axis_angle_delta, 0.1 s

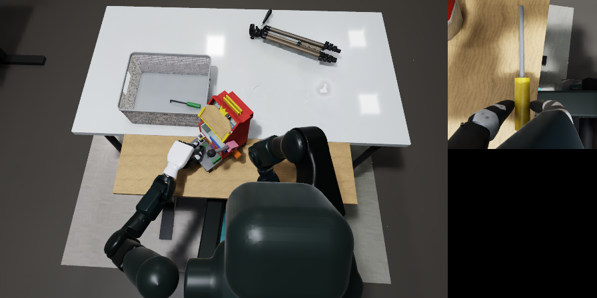R 310 -130 61, 6 -43 -90, -99 -13 -1, 17, tips -31 63 213, -23 97 206, -28 67 143, -46 80 131, -69 90 130. L 475 160 75, 55 -72 -42, 74 19 64, 0, tips 11 84 215, 3 107 212, 16 73 152, 34 84 140, 58 94 142. Camera 22 49 1137, 39 3 -92, 3 -100 -1

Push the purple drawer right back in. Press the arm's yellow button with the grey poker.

right gripper: 0.0
left position: -0.2 0.0 -0.1; rotation: 0.14 0.98 -0.15 0.7; index: 0.0 0.0 0.0; little: 0.0 0.0 0.0
